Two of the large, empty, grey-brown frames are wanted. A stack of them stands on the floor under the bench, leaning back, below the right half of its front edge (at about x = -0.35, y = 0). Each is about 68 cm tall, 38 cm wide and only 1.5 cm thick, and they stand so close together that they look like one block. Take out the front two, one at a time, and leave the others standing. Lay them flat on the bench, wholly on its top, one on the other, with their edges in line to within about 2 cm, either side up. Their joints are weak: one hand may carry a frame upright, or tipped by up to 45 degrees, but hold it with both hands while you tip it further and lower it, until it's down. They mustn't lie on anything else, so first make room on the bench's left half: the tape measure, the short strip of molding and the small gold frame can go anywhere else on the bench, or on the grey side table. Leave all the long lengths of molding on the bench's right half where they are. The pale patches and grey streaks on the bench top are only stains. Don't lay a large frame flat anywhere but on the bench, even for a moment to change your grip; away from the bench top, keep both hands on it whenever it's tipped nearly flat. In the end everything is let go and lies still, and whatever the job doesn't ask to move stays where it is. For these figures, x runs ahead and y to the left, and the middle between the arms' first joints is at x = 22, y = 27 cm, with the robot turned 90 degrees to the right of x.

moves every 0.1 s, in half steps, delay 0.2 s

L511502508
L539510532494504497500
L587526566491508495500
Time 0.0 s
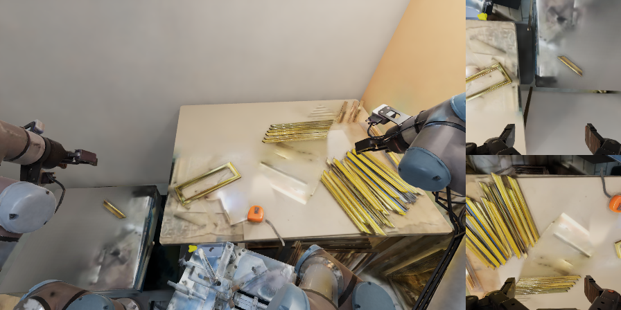C549 R604626370499587548400500497088 L379627363499588547400502494087

L648544604483512493500
L718570633477518490500
L689560611479514493500
L743586615475518492500
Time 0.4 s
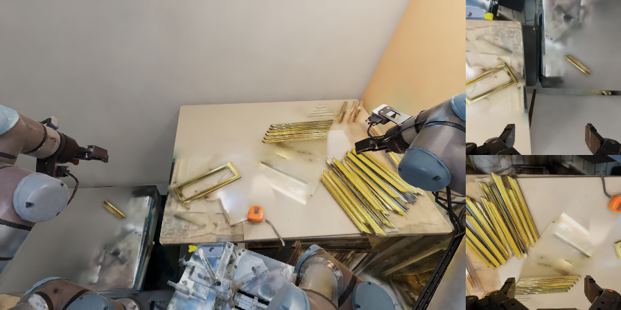C549 R604626370499587548400500497088 L391631372502591542400504498087

L686568582481512495500
L748598581476516496500
L695578559482512497500
L765616554476516500500
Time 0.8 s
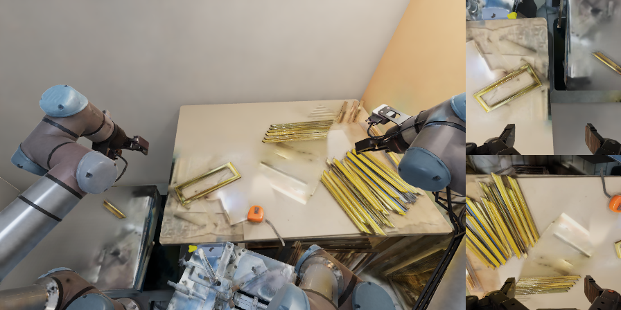C549 R604626370499587548400500497088 L414639383507594534400506503087

L709592535482512501500
L776634519475514502500
L715608507481510503500
L776650484475514504500
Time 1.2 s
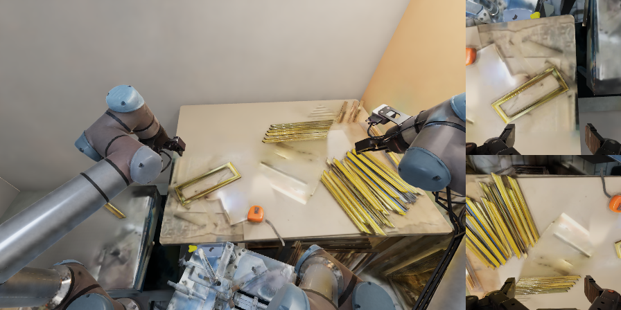C549 R604626370499587548400500497088 L444652391509597524401507509087

L714618481481510505500
L762658454479514507500
L699622458483510505500
L736658428480512509500
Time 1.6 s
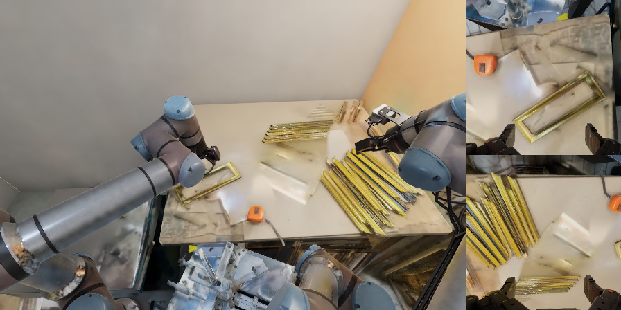C549 R604626370499587548400500497088 L474668390508599514401506513087

L678622439487508508500
L700648414484510510500
L701660396484510512500
L657628413488508510500
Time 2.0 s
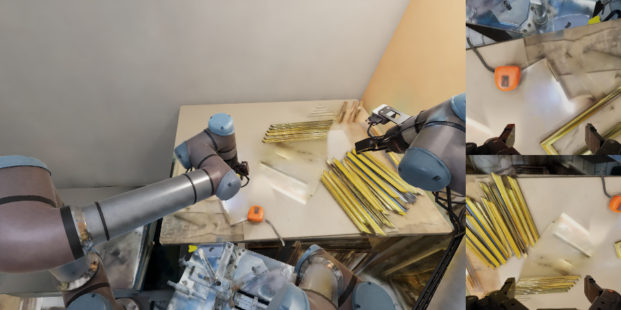C549 R604626370499587548400500497088 L496683383506600508401504517087

L643624411488508510500
L606596428493506507500
L573566449495504505500
L546542467
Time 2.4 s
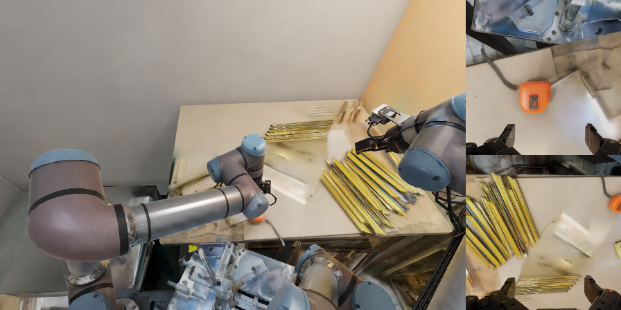C549 R604626370499587548400500497088 L518701372501600501402501520087

L525522482
L514510490
L509506495
L504502499
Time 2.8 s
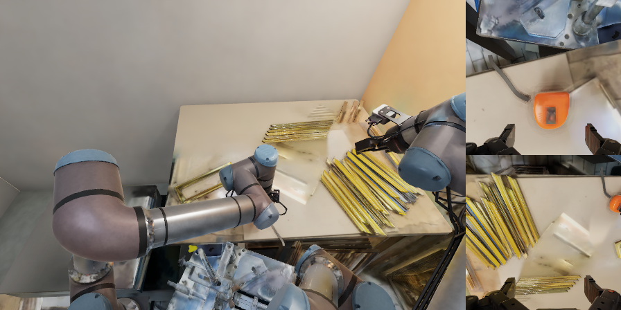C549 R604626370499587548400500497088 L523706368500600500402500521087

hold
hold
hold
hold
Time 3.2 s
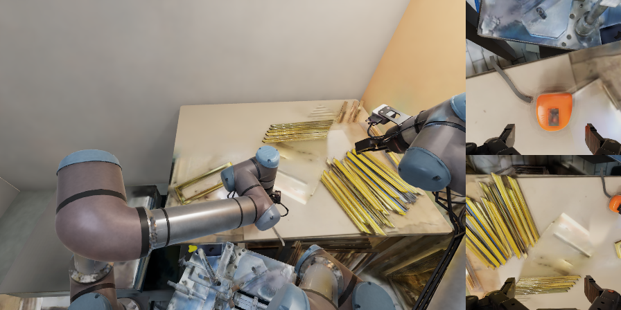C549 R604626370499587548400500497088 L524706367500600500402500521087

L496504501
L496508501
L492518501500504500500
L490530500
L488538500500506500500
L486544500
L484544500500506500500
L484546500500506500500
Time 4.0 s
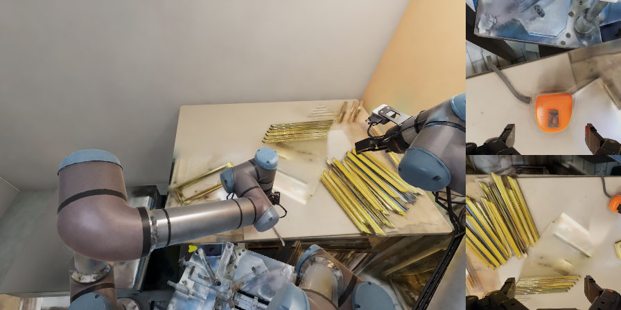C549 R604626370499587548400500497088 L523709367500600500403500523087

L486546500
L486546500500506500500
L490548500
L492548499
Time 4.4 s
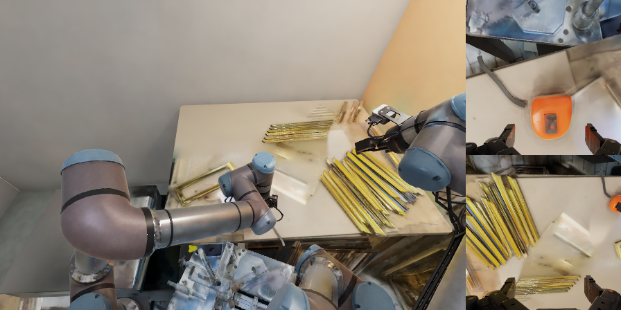C549 R604626370499587548400500497088 L522714367500600500403500526087

L494548499
L496548499
L496548499
L496548499
